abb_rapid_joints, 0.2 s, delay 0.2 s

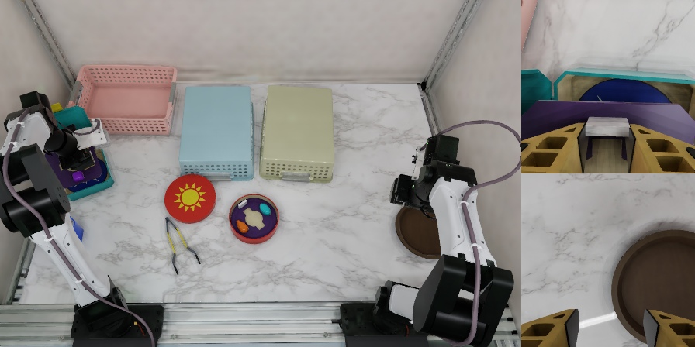R joints -15 71 52 -52 0 -1, 256 -378 127, 32 -9 -94, -27 -96 0, 45. L joints 25 117 90 -50 14 89, 416 443 73, 29 -16 -94, -88 -42 -20, 26. Camera -170 -2 969, 51 -2 -86, -1 -100 1
T_ROB_R: MoveAbsJ [-14.6,70.9,52.0,-51.9,-0.2,-0.7], vmax, fine, tool0;
T_ROB_R: g_MoveTo 45.2;
T_ROB_L: MoveAbsJ [25.1,117.3,89.8,-50.5,14.4,88.5], vmax, fine, tool0;
T_ROB_L: g_MoveTo 25.8;

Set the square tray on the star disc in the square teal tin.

T_ROB_L: MoveAbsJ [24.5,120.5,90.4,-50.3,14.1,88.7], vmax, fine, tool0;
T_ROB_L: g_MoveTo 0.0;
